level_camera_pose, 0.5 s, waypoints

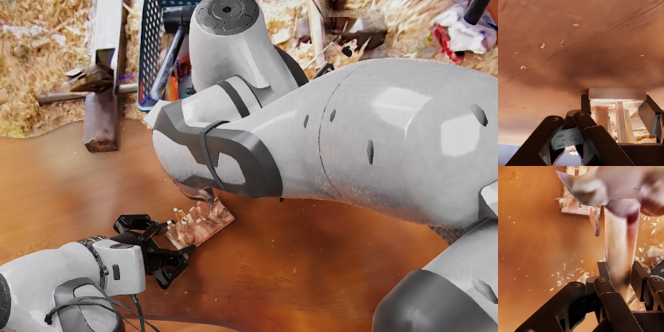R -38 828 414, -4 100 3, -74 -5 67, 29. L -120 942 298, 54 71 45, -65 1 76, 53. Camera 958, 0 91 42, 100 0 0
R491707354496600503426495567029 L470736324554571545435501576053

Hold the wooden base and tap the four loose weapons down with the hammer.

R502702359497600504451495587000 L470736324554571546435500576013
